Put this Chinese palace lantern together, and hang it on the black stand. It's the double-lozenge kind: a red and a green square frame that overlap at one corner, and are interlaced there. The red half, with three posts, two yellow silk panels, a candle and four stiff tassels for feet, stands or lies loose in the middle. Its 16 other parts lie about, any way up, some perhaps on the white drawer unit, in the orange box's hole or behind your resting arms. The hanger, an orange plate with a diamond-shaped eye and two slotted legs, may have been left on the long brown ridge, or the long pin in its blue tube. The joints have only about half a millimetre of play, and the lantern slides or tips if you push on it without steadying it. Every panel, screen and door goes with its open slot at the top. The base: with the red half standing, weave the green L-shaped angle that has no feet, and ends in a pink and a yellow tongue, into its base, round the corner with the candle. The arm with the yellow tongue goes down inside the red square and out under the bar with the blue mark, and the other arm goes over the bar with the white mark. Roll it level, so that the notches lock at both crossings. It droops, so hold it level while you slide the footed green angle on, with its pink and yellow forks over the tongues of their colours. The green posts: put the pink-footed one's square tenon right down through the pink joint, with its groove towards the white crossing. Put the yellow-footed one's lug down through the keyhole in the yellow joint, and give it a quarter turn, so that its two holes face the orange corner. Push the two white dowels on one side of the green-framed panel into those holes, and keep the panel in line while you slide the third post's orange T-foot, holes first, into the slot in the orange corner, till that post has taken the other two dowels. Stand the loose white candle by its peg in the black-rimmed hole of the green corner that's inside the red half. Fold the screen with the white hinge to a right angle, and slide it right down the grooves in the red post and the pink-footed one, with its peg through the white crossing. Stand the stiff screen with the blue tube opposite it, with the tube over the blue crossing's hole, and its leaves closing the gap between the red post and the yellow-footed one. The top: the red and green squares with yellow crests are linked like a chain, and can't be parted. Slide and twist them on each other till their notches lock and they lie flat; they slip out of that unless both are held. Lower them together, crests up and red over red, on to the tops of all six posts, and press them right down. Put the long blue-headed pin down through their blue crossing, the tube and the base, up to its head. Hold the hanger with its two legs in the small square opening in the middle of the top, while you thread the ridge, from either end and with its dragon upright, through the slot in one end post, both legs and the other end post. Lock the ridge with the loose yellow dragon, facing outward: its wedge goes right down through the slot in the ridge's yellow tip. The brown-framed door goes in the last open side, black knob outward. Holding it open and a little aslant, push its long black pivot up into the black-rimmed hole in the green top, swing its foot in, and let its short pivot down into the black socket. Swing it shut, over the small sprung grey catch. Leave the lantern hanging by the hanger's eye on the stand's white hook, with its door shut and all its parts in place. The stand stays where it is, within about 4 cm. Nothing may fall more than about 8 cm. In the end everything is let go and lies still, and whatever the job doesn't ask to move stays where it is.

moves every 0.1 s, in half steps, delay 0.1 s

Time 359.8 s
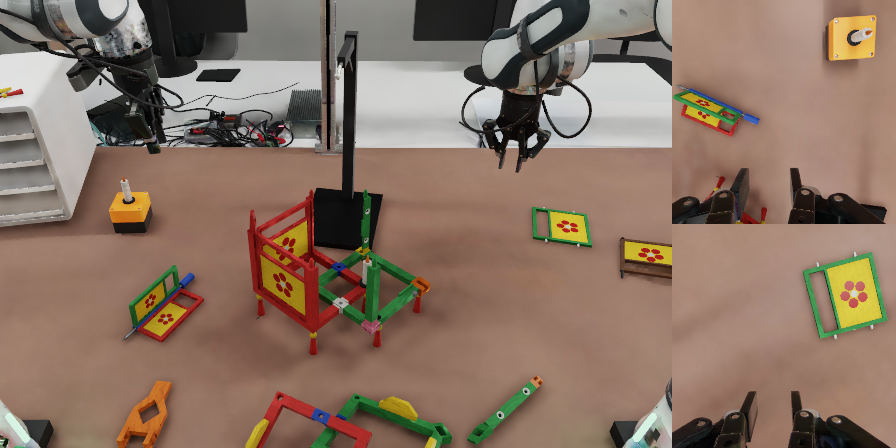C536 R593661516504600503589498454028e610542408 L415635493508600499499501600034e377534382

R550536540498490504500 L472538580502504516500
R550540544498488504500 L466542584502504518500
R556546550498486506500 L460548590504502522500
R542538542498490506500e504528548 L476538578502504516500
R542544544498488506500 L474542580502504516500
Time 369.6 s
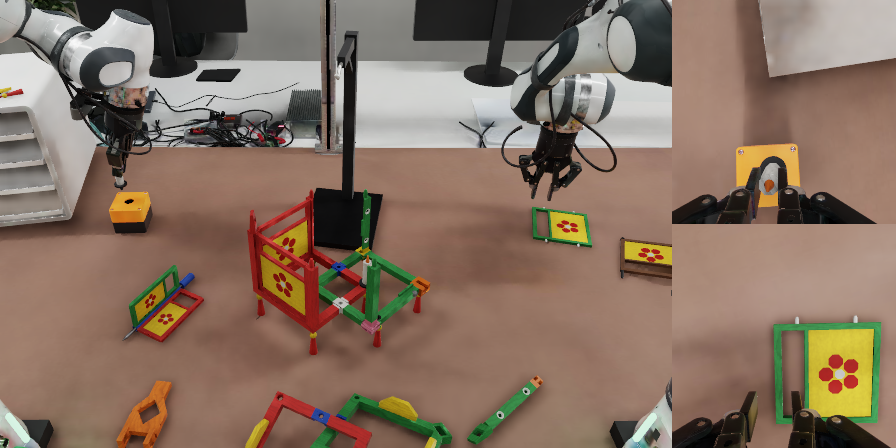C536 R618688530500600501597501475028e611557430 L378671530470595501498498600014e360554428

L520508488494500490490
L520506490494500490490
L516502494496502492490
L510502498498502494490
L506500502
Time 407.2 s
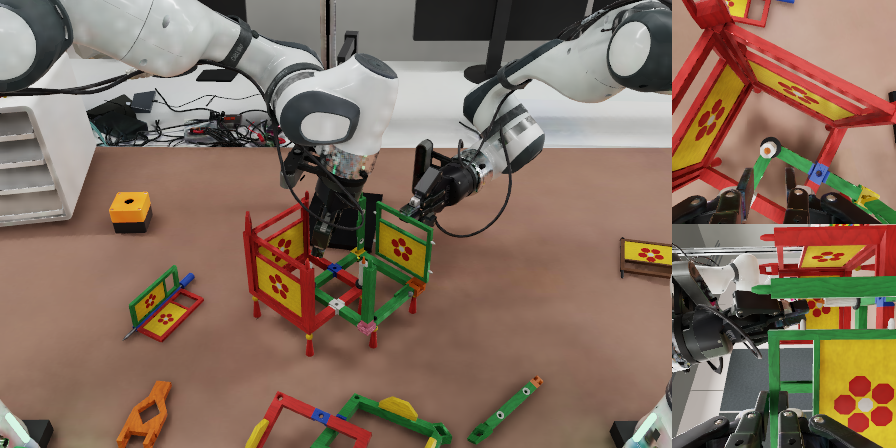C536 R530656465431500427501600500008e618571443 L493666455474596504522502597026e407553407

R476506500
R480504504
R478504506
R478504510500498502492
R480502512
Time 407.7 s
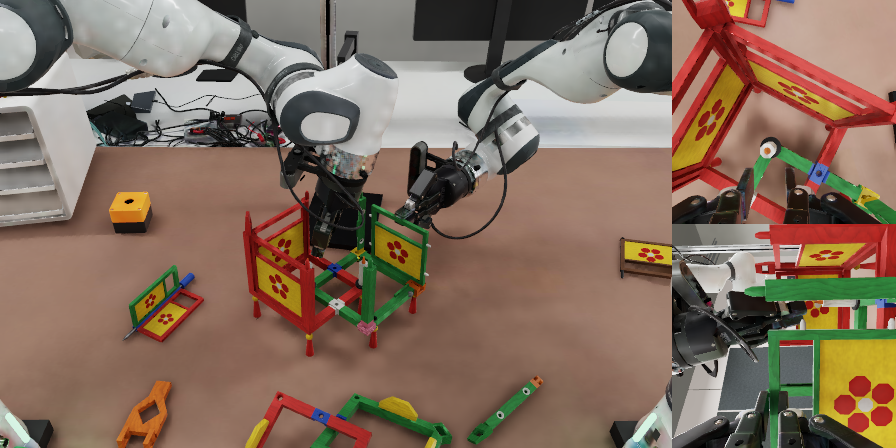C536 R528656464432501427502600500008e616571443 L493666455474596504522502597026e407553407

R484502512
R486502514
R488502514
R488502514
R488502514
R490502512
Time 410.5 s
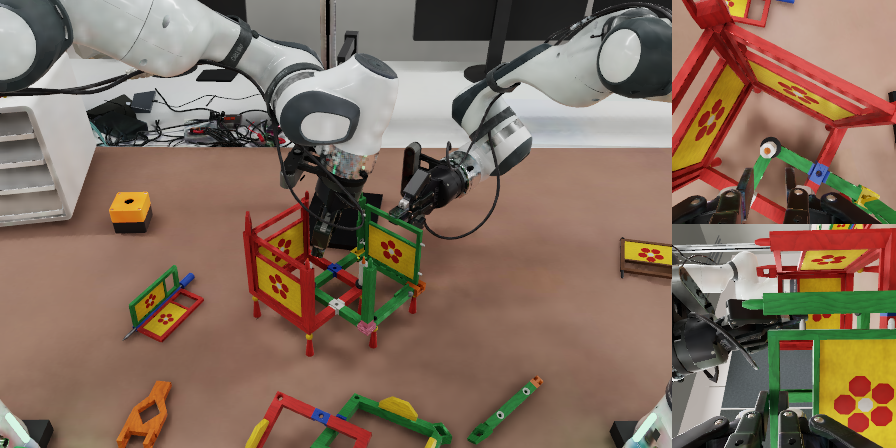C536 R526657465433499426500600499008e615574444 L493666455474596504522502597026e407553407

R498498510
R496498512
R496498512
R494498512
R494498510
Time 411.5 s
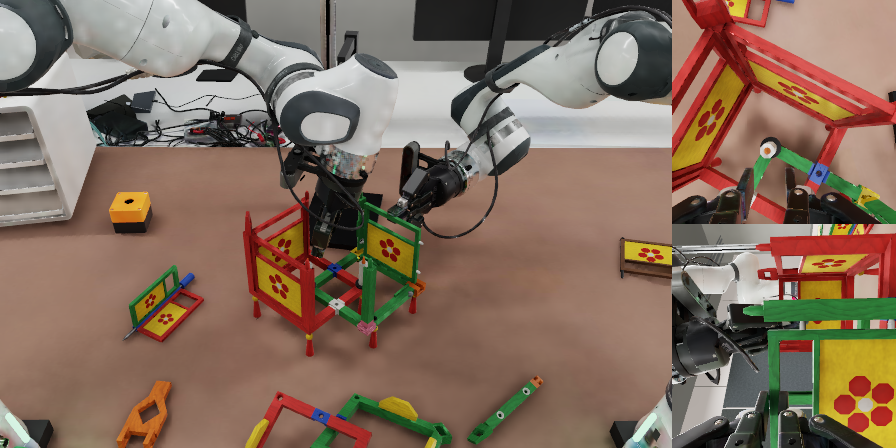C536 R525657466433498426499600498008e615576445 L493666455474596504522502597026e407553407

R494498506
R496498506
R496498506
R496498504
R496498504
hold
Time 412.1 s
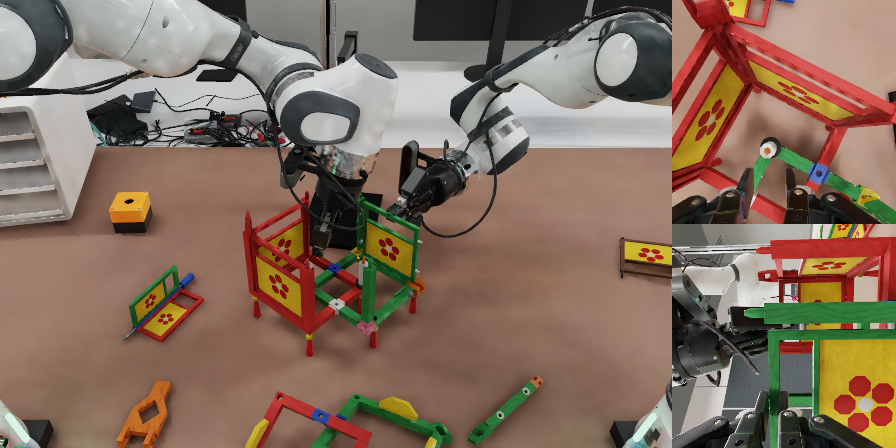C536 R524657467433498426500600498008e615576445 L493666455474596504522502597026e407553407

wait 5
R498500500
R496500502
R496500502
R494500502
R494502502
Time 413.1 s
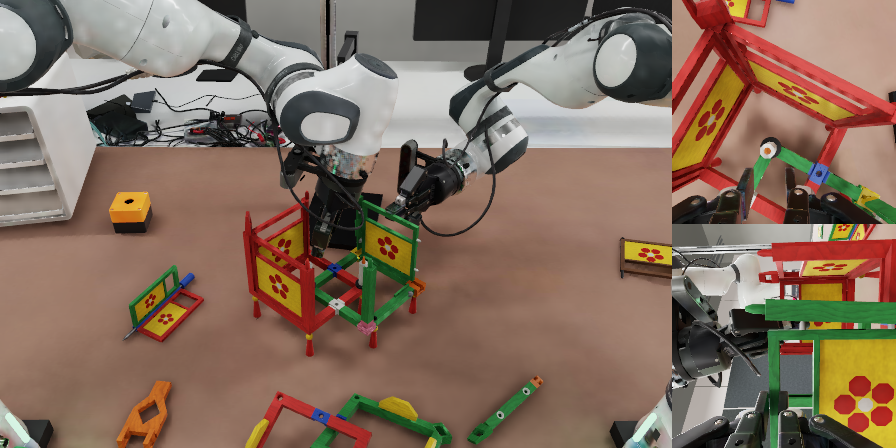C536 R524656467433498425500600498008e615577446 L493666455474596504522502597026e407553407

R494502502
R496502502
R496502502
hold
hold
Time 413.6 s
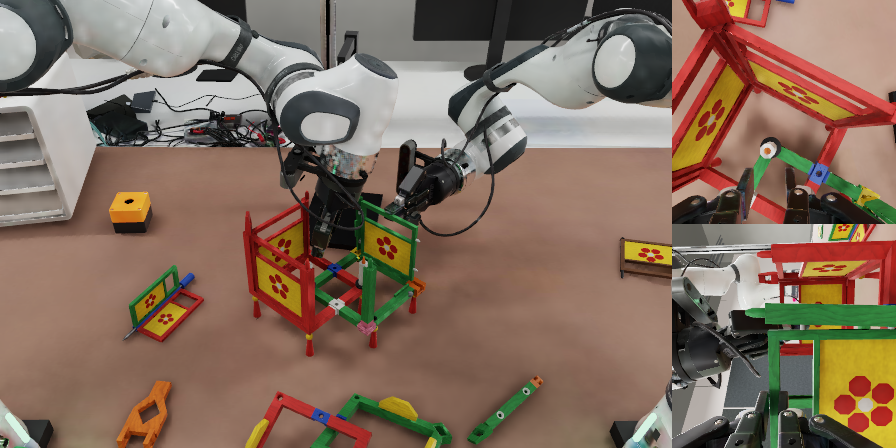C536 R523657467434498425500600498008e615577446 L493666455474596504522502597026e407553407

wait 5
R500500502
R500500500500502500514
R502500500500502500512
R502500500500502500512
hold
hold
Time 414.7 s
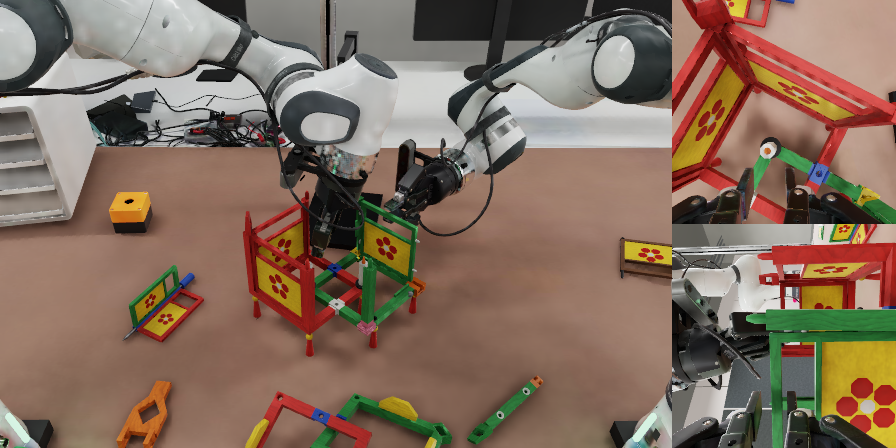C536 R523656468433498426499600498021e615577446 L493666455474596504522502597026e407553407

hold
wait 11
R520498520 L506474496500516500500
R538498540 L510446490502530500500
R554498560 L520424478502544500500
R566498572 L526410468504550500500
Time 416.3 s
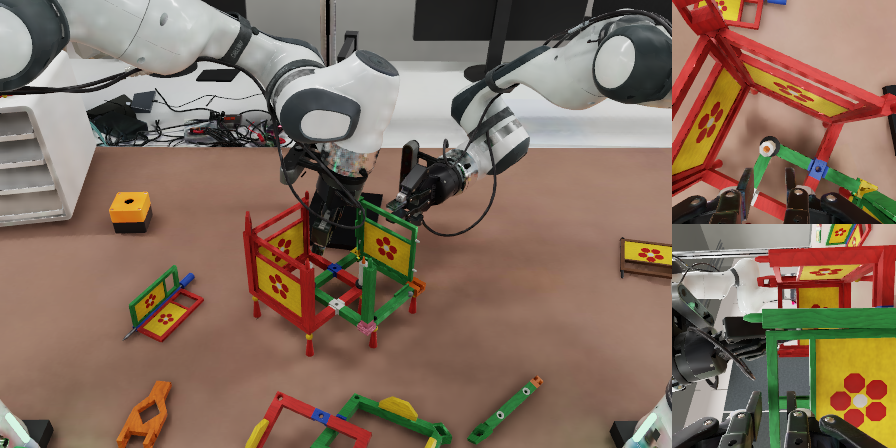C536 R525657470432499427500600498020e616577446 L493663454474596507530501595026e407552406

R552498554500494502500 L534412456504552500500
R532506534500492500500 L538422450504552502500
R514512512498490500500 L542438442502552504500
R504514502498488498500 L546450436502552504500
R504512498498488498500 L538470454500538502500
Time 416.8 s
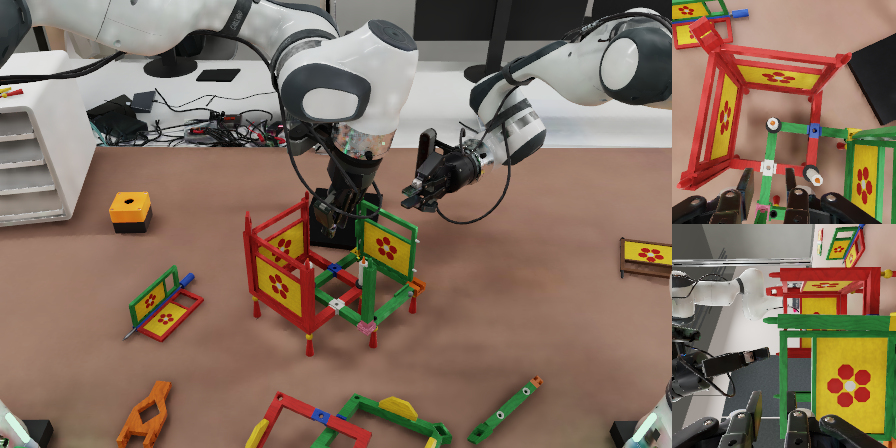C536 R532655478429498429498600499020e619579447 L500648445478596518559499581026e404547399

R504512500498488498500 L542476452502536502505
R500508504500490498500 L546478450502538504505
R498504508500494500500 L540482458500532504505
R498500510 L548484448500534504500
R500496508 L556484442502538504500
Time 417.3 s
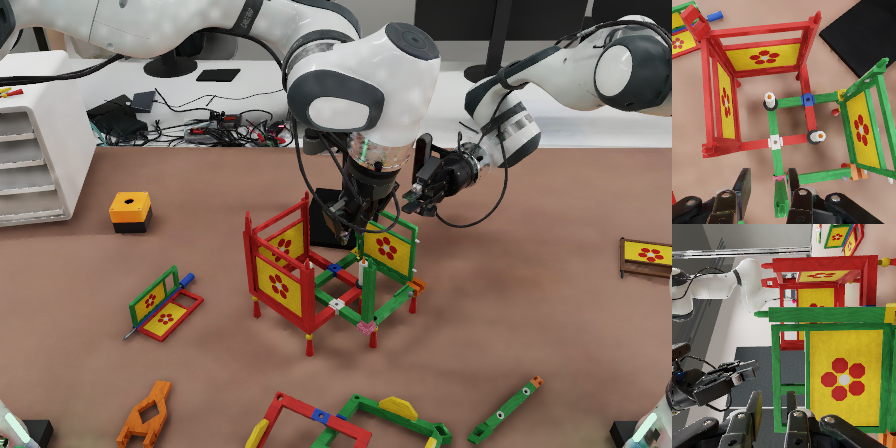C536 R532657477433498426499600498020e618582449 L506643435481595525576498565031e404546395

R502496504 L552488452500534502500
R502496502 L558494444500534504500
R502496498 L564500440500536504500
R502498498 L560504448500532504500
R502498496 L568512442500534506500
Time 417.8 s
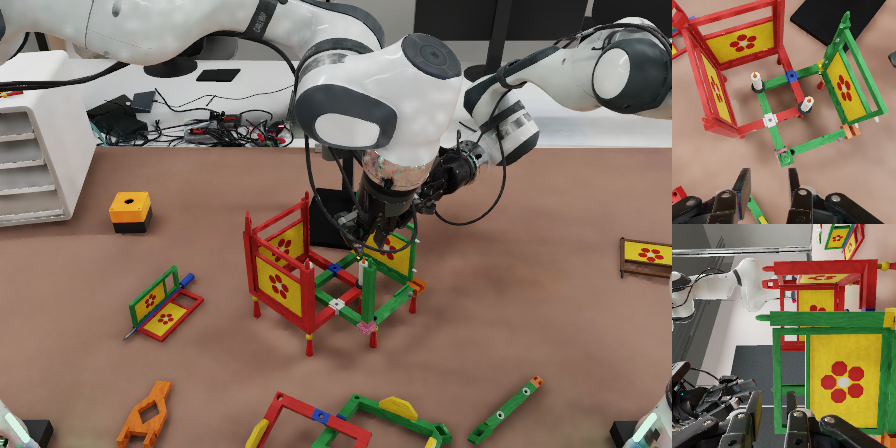C536 R532657478433498425499600498020e618583449 L513641424485594532588498547031e406546392

R502498496 L572518438500536506500
R502498496 L570520446498534506500
R502498496 L572528440498534506500
R502498496 L574532438500536508500
R502498496 L570530446500532506500
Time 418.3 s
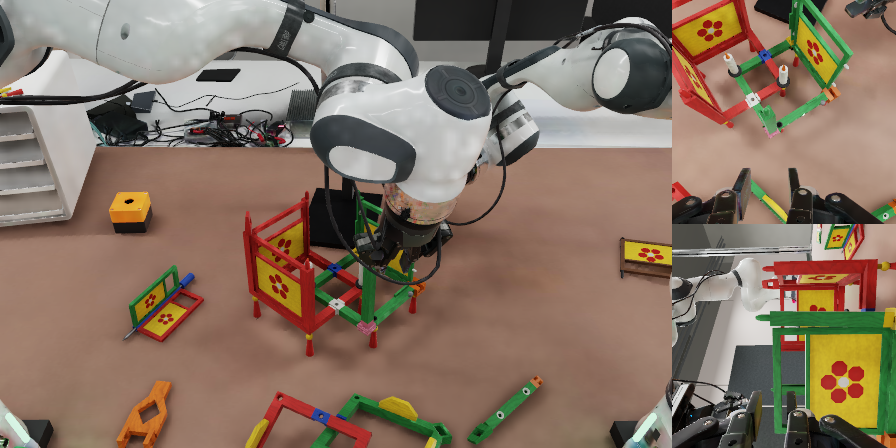C536 R532657478433498425499600498020e618583449 L521643412490592538596500526031e411549390

R502498496 L572536440500534508505
R502498496 L574540438500536508505
R502498496 L568538448500532508500
L570544444500532508500
L574548444500534508500
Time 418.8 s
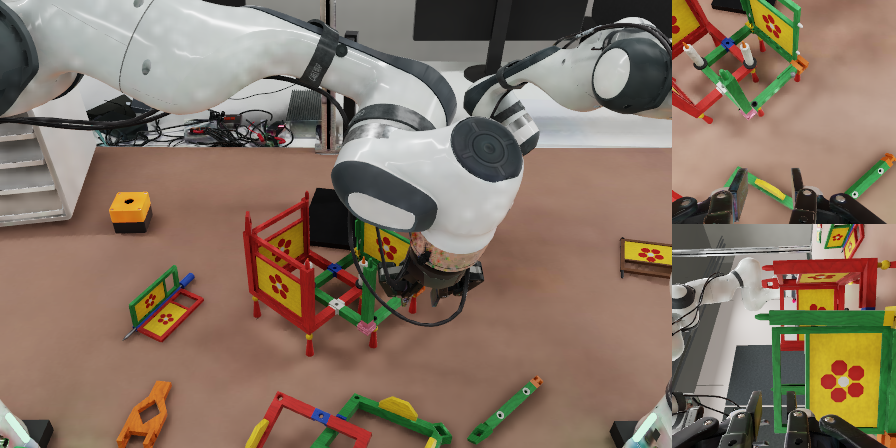C536 R532657478433498425499600498020e618583449 L531648401496590544600503504036e418554388

L568546452500530508500
L570554450500534508500
L572560450502536508500
L564554458500530508500
R498504502 L568562456500534508500
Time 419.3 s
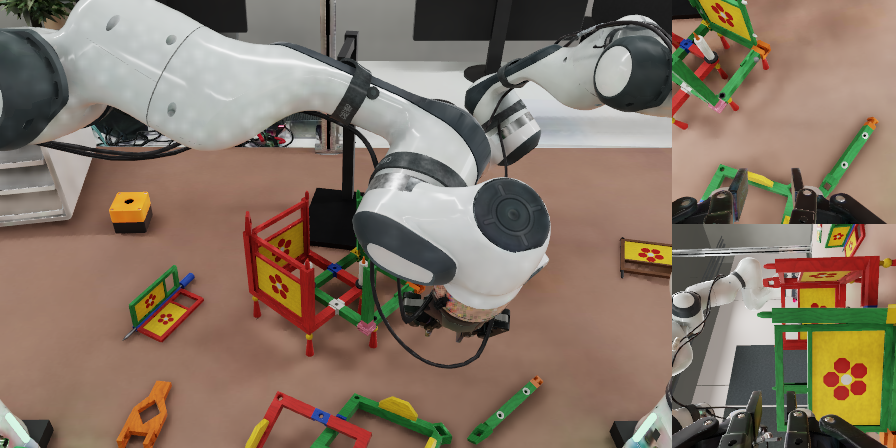C536 R533657477433498425499600498020e619582449 L539655392501588548598508483036e425560386

R498504502 L572568456502536508500
R498504502 L564560466500530506500
R498504502 L568570466502534506500
R498502502 L570578470504538508500
L560564480502530506500
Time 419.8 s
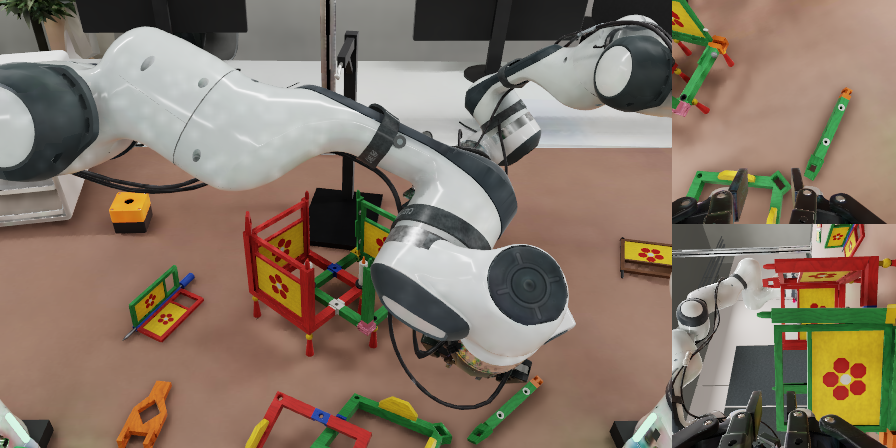C536 R533657478433498426499600498020e619582449 L546664384507586551592514463036e432567383

L560574482502532506500
L562578486504536508500
L554564492504530506500
L550568496504530506500
L548566500504528506500
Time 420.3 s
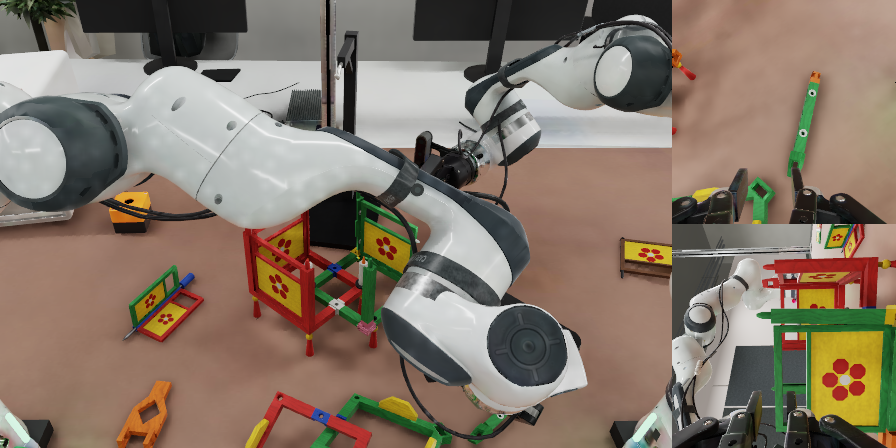C536 R533657478433498426499600498020e619582449 L553674381514583553581521446036e437575381

L546562504504528506500
L538552504502520504500
L536546506502518502500
L534542506502516502500
L532538508502516502500
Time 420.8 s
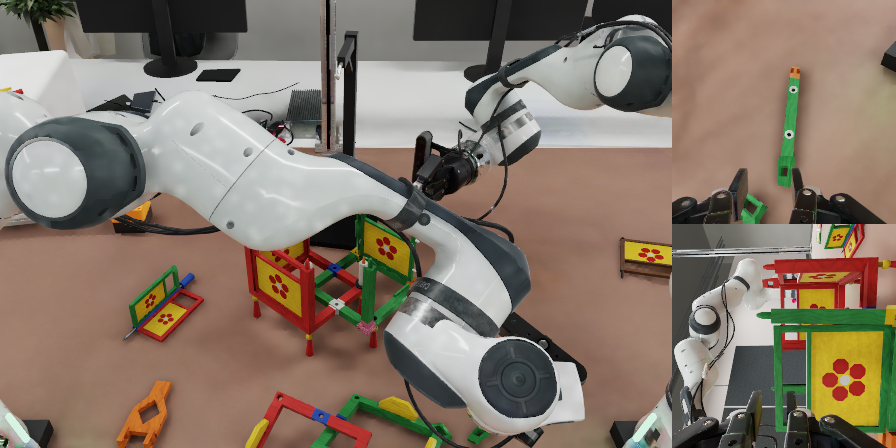C536 R533657478433498426499600498020e619582449 L556682382519582554572526436036e439579381

L530538508500514502500
L528538506500514502500
L528538508500514502500
L526538508500512502500
L524534506500510502500
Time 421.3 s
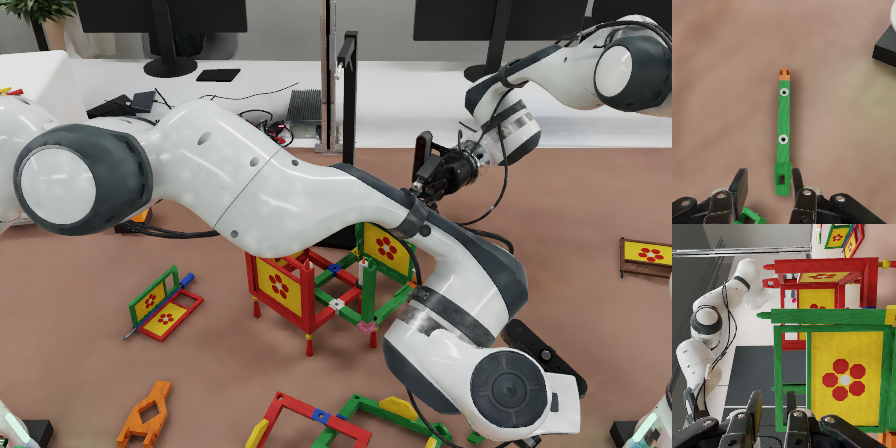C536 R533657478433498426499600498020e619582449 L558685383522581555566529430036e440581381

L522528504498506500500
L522524502
L520520502
L520518502
L520518502
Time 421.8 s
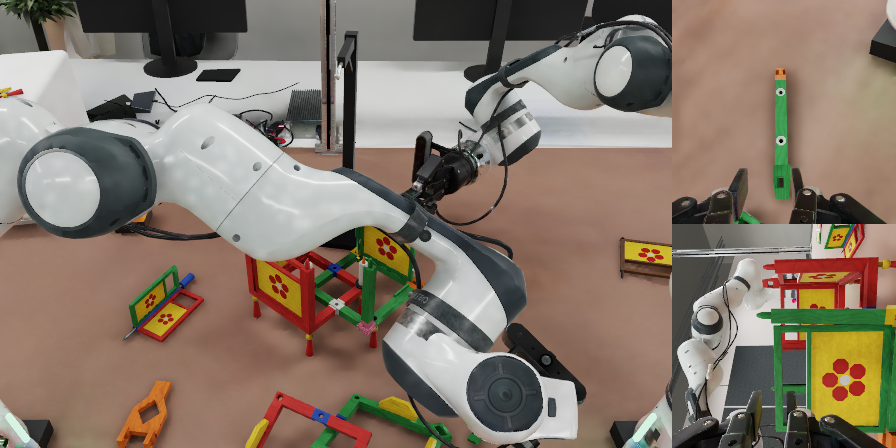C536 R533657478433498426499600498020e619582449 L558687383523580555563530429036e441582382

L518518502
L514516500
L508510498
L504502498
L502496498
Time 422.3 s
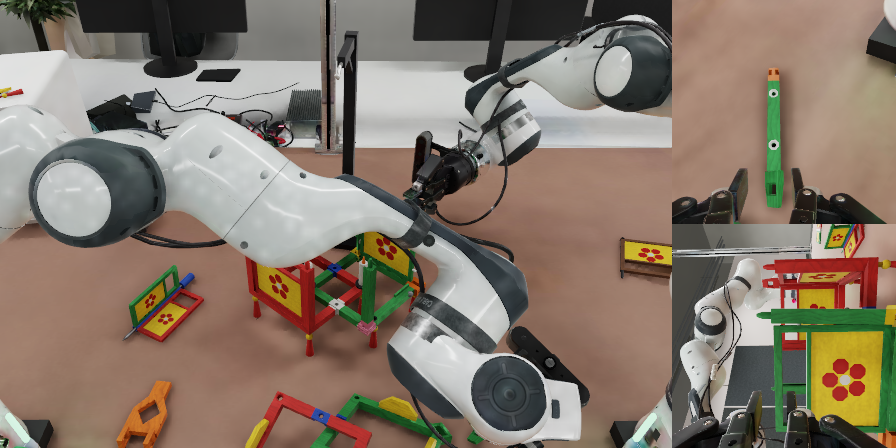C536 R533657478433498426499600498020e619582449 L561690384524581553563529428036e442585382

L500492500
L498494500
L494496502
L494498502
L494498502
L494498502
L494498502
L494498502
L498514512
L502530522
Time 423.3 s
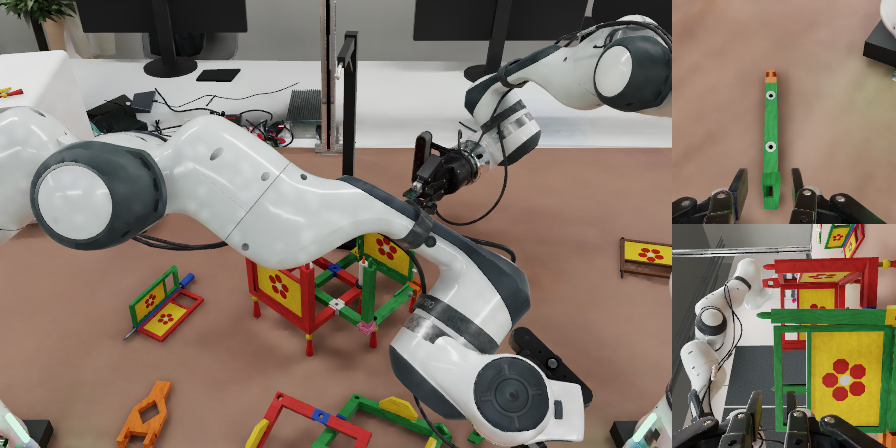C536 R533657478433498426499600498020e619582449 L562689383524581553563528428036e442586382

L506544530
L510556530
L514550520
L520546516
L522538514494502500500
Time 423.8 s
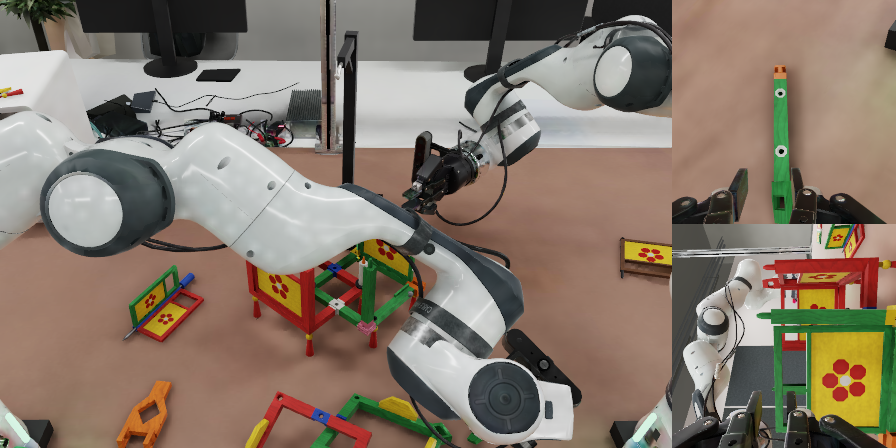C536 R533657478433498426499600498020e619582449 L561695389523580555563531429036e443588382

L524534512
L522530512
L520528510
L520528510
L520528510
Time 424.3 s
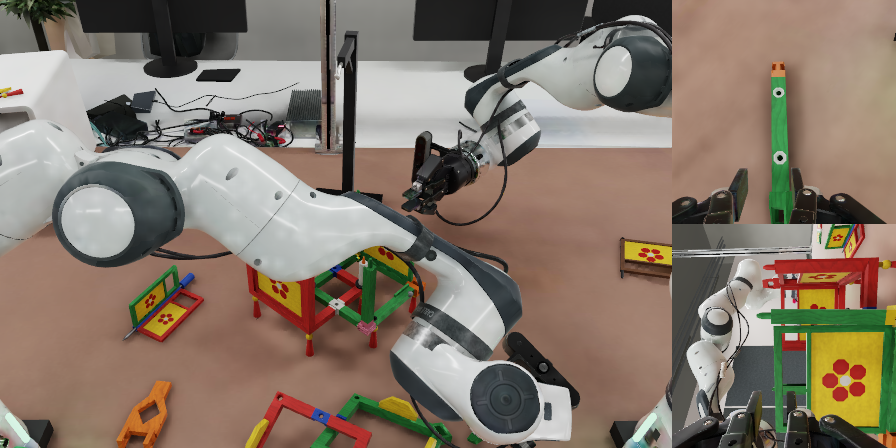C536 R533657478433498426499600498020e619582449 L562699391523581555562531428036e444592383

L520528510
L520526508
L518522504
L516516502
L514514500
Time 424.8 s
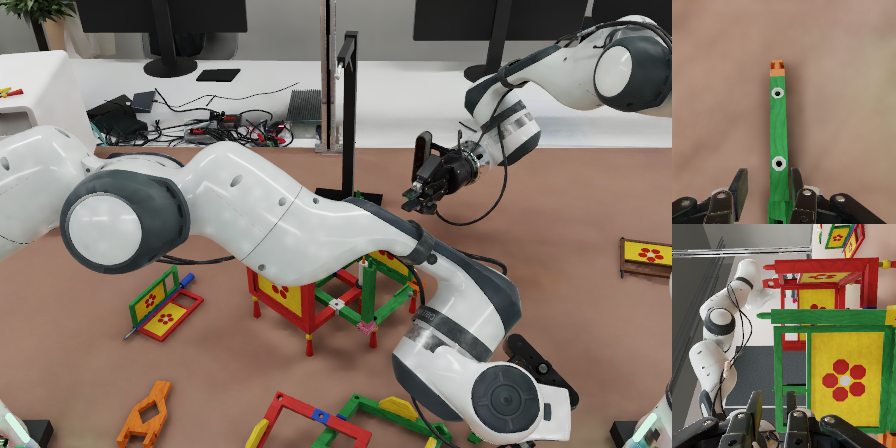C536 R533657478433498426499600498020e619582449 L563701393522581555562531428036e445594383

L514512500
L512510500
L508510500
L504506498
L500502496
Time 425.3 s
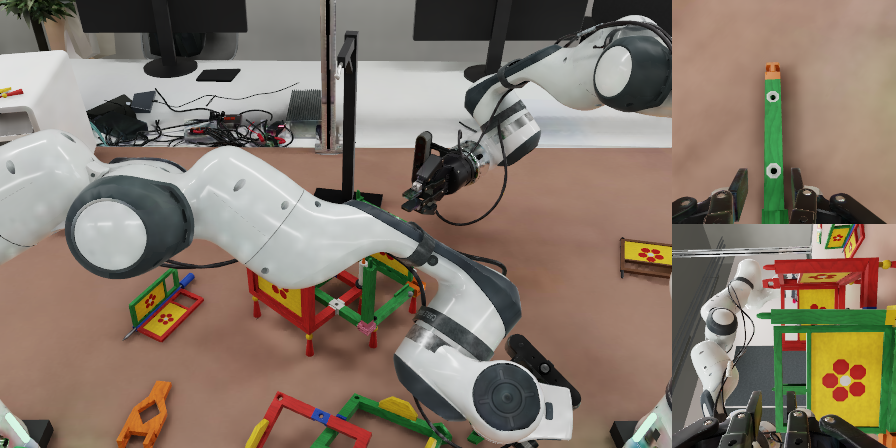C536 R533657478433498426499600498020e619582449 L564703393524581553562530428036e445596384

L500498496
L498496496
L498496498
hold
L496498502
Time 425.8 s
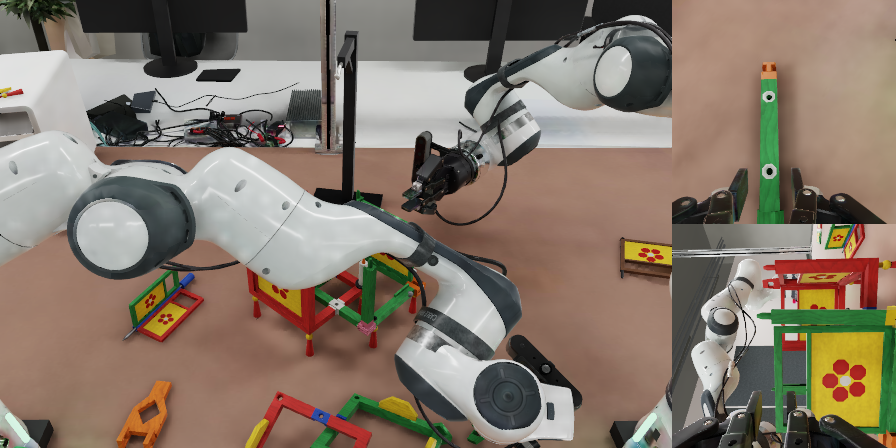C536 R533657478433498426499600498020e619582449 L565703392524582552562529427036e445597384

L496498502
L496498502
L496498500
L496498500
L496498500502500500464
L496498500502500500464
L496500500502500500466
L496500500500498500482
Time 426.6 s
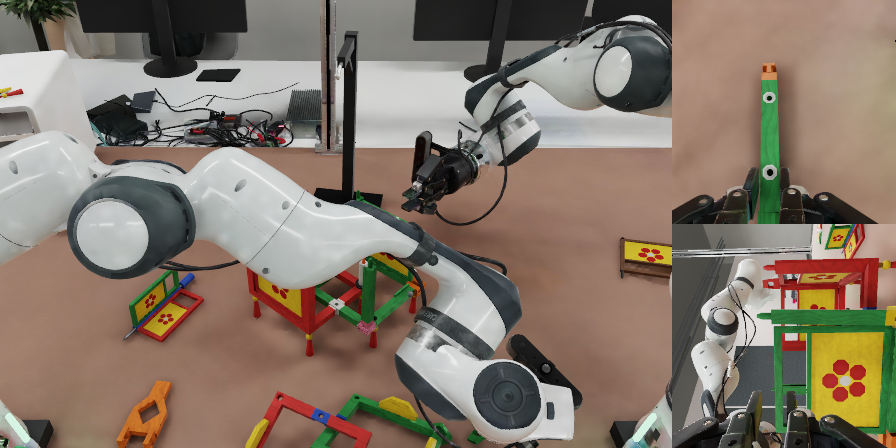C536 R533657478433498426499600498020e619582449 L565703393524582553562529427016e445597384

L496500500500498500484
L496500500500498500484
L496500500500498500484
L496500500
L496500500
L496500500
L496500500
L496480500
L496460498
L496440498
L496426498
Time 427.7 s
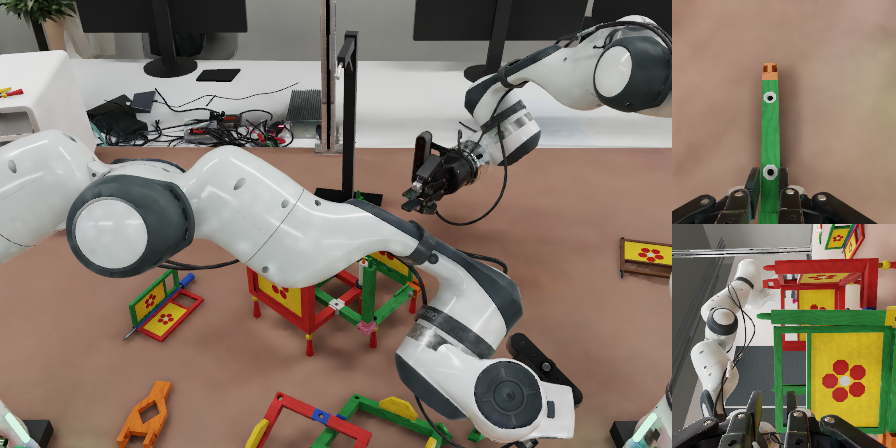C536 R533657478433498426499600498020e619582449 L565701393524581553563529428015e445596384

L494442498
L492464498
L490488498
L490502498494500504490
L492506498494500504490
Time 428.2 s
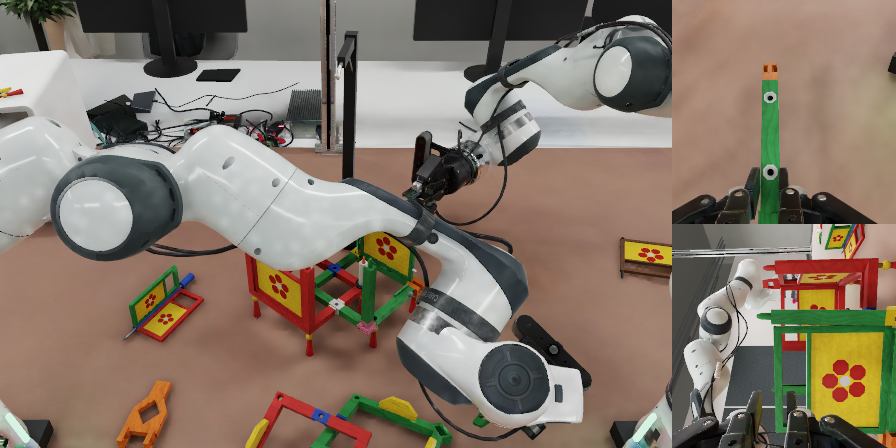C536 R533657478433498426499600498020e619582449 L565692393525580555563530428015e443591384

L494504496494500504490
L496500496494500502490
L498498496
L500496498
L502496498
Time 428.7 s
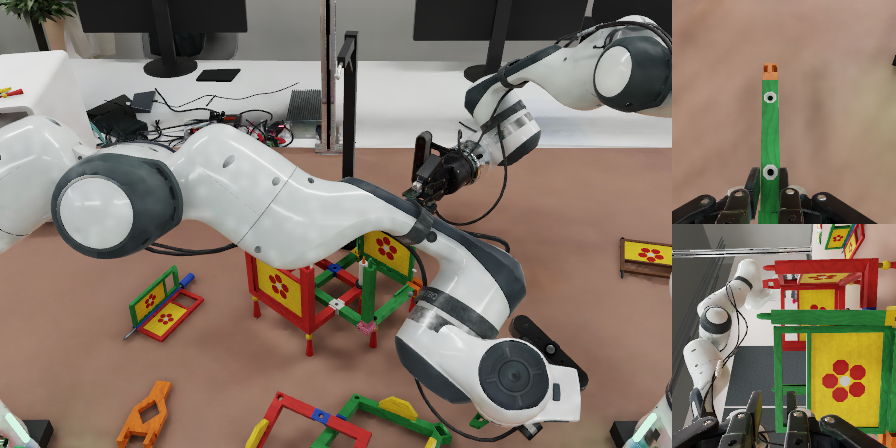C536 R533657478433498426499600498020e619582449 L564693393523581554563529428015e443590384

hold
hold
hold
hold
hold
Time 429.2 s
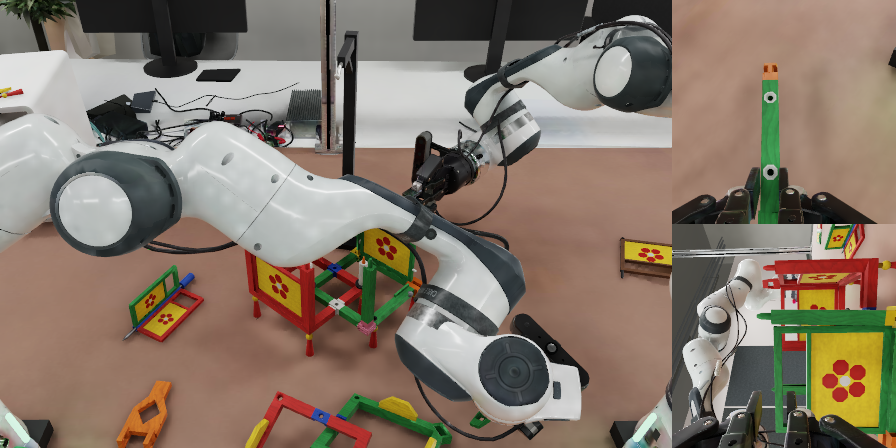C536 R533657478433498426499600498020e619582449 L564693393524582553563529428015e443590384

hold
hold
L496490502490490498490
L492480504478480496490
L484462512468470494490
L478448520462466494490
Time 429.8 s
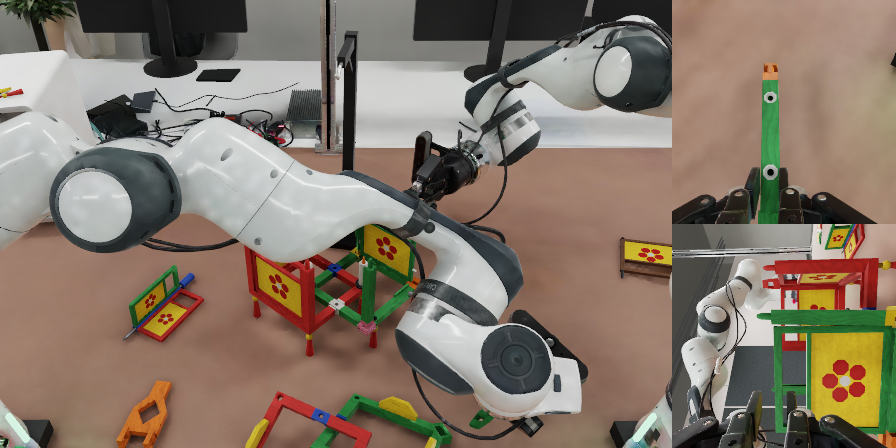C536 R533657478433498426499600498020e619582449 L564692392521585549566524429015e442588386

L464434526462464492490
L454426528462462492490
L458444518472472494490
L454444516476474496490
L450444514476474496490
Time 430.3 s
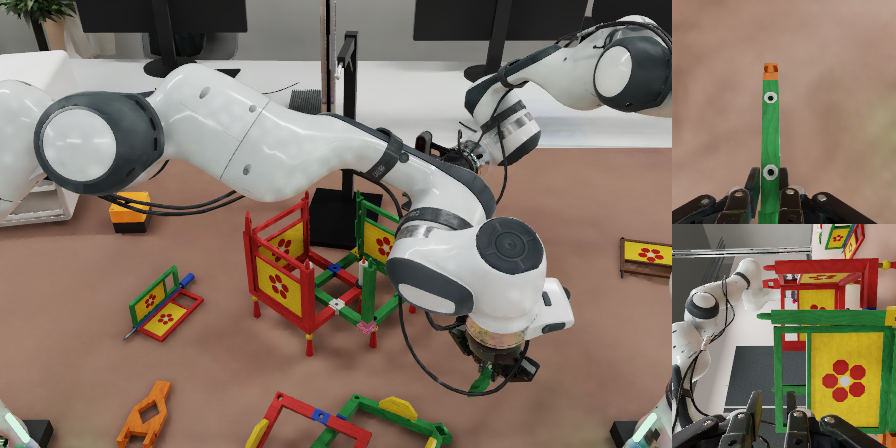C536 R533657478433498426499600498020e619582449 L559680398517593532579506439015e436579396

L452446512476474496490
L448438520476472494490
L446430526476472494490
L442428528476472496490
L440424530476472496490
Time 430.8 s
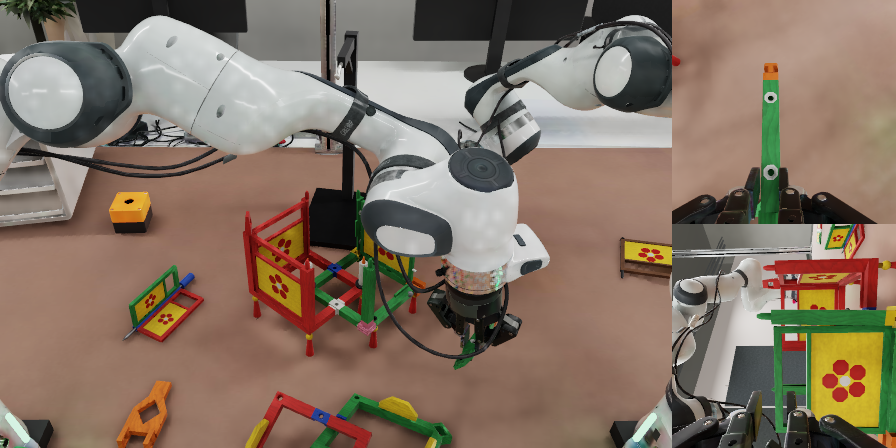C536 R533657478433498426499600498020e619582449 L551669402515597518587496451015e427569403

L442422530476474496490
L442422530478474496490
L458444520484482496490
R506488504508494496500 L458444520484484496490
R512476510514488490500 L458442518482484496490
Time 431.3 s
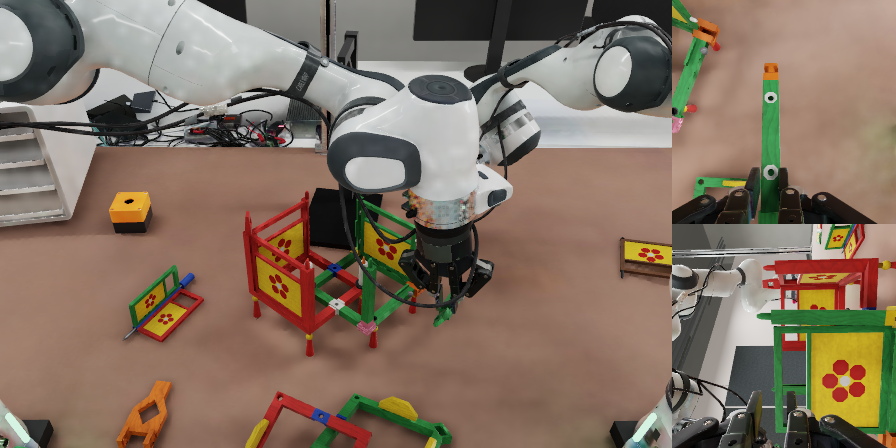C536 R533657478433498426499600498020e618582449 L541655408515599507593488466015e415559407

R518464512522482486500 L454430524480482496490
R518468508520482486500 L466444524486486496490
R520450506526478484500 L454426532482482496490
R524438502530474482500 L444410534476478496490
R528424500536468480500 L430390542472474494490
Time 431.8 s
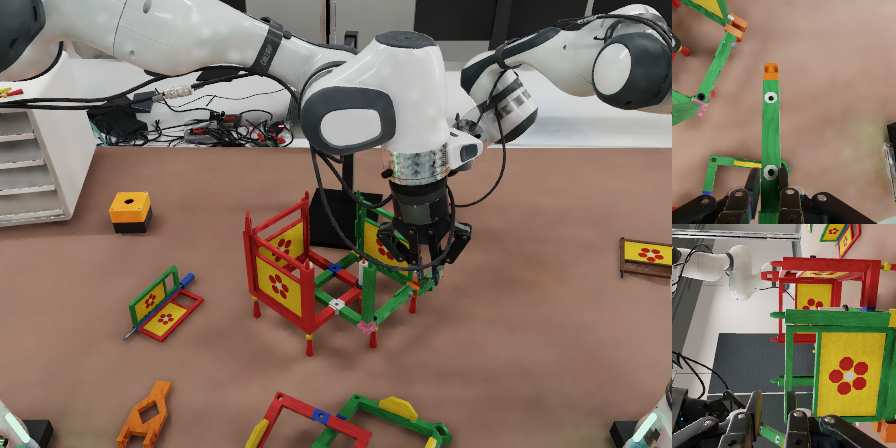C536 R534651480440509421503600509020e617579447 L534645412517598496596482478015e405552408

R528414498540466478500 L418378556470472496490e410436458
R526410492544466478500 L410374560470470496490
R524410488544466480500 L408372556472470498490
R522410482544464482504 L412372552470468498490
R522412480542464484500 L414372548470468496490
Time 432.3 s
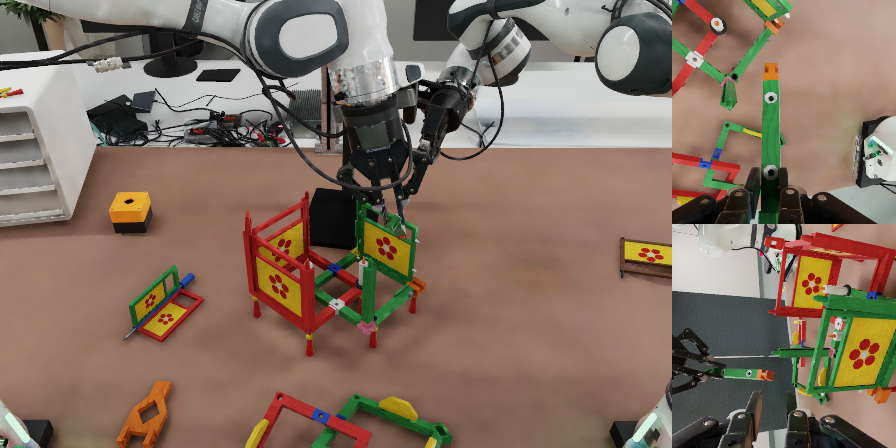C536 R537636480459534415509594534020e613570441 L520624422524594477597476502015e391542402

R522414478542464486505 L420376546468468496490
R520416476542464488500 L424380544466468496490
R520418472542462490500 L430388540466468496490
R518418468542460492500 L438390536464468494490
R514418464542458494500 L448398534464468492490
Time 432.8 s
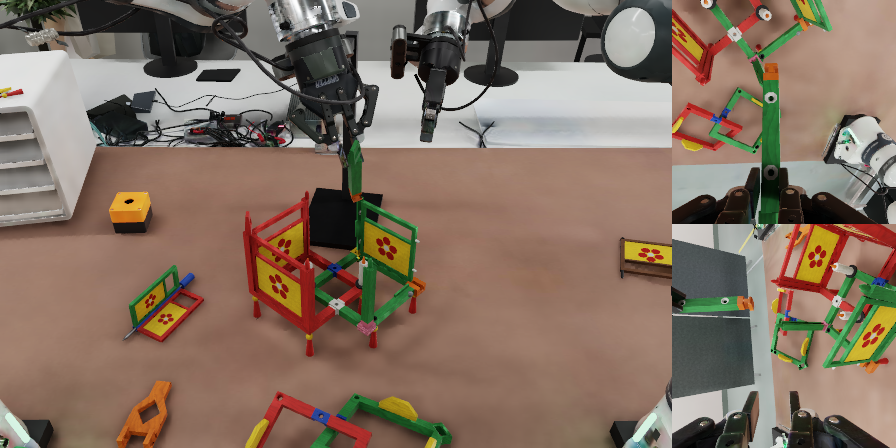C536 R539619476482558420506581558025e608561433 L505605430533586462593477529015e383537391

R512418462542458496500 L454402530464468492490
R512420460540458496500 L464414522464468492490
R512422458540458496500 L470426516462466494490
R512426456538458498500 L482446506462466496490
R510430454538456498500 L488462498462464496490
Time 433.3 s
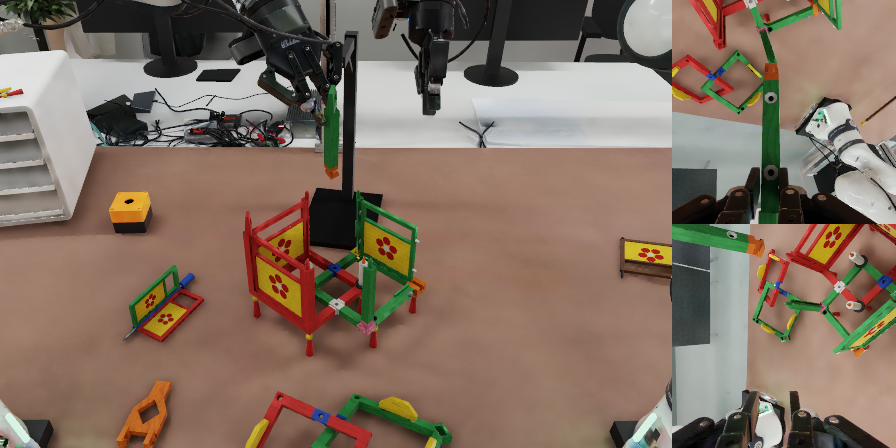C536 R538604468502576435491565576025e605552422 L497592436547573451583482552015e381535386

R508434452538456498505 L494472494472476498490
R508438450538454498505 L494478492484486502490
R508442448536454498506 L496478492492494502490
R508448446536454498500 L498472492
R508454446536454498500 L498472494
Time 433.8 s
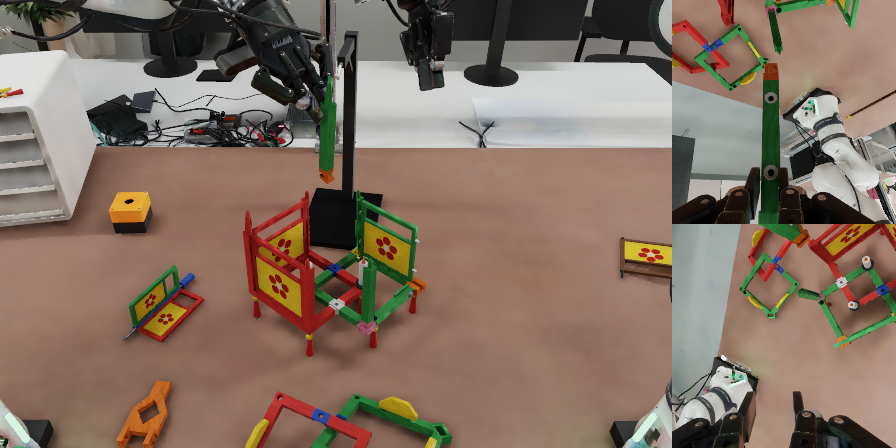C536 R536591459516588456470547583031e604545410 L496591436554566447576489564015e380535383

R506460448536454500500 L498472494
R506466450536454500500 L498476496
R506468452536454500500 L500480498
R506472454536452500500 L502484500
R504476454536452500500 L502490500
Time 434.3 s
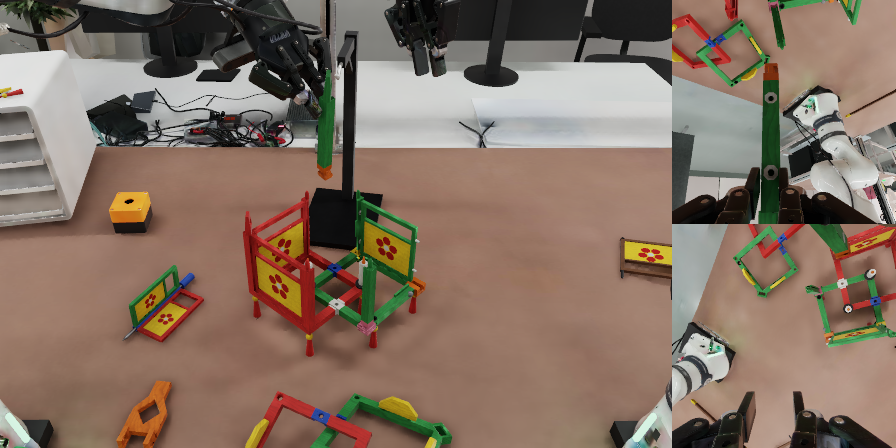C536 R533581449524595480448530580031e606539396 L496589435554565447575490565015e380535382

R502480454536452500500 L502496502
R502484454536452500500
R502488456536450498505
R502490458536450498505
R502496460536450498505
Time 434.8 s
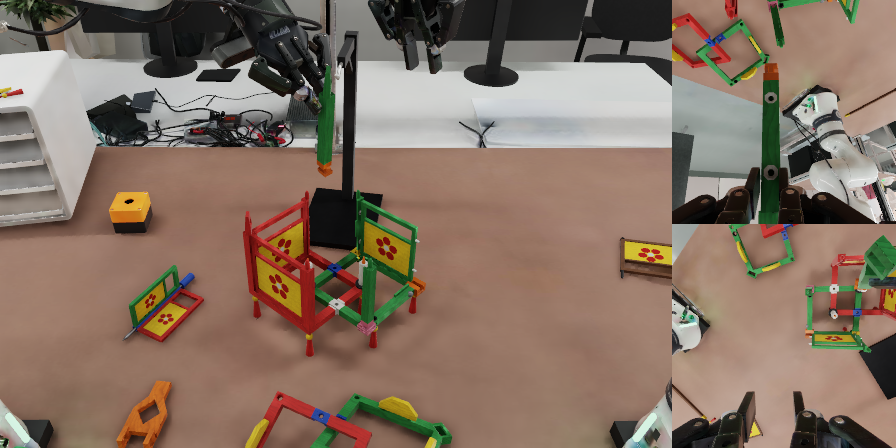C536 R528576439524597504426515566034e612535383 L496588435554566447575490565015e380535381

R500498464536450498500
R500504466536450498500
R500506468538450498500
R500510472538450498500
R502512474538450498500
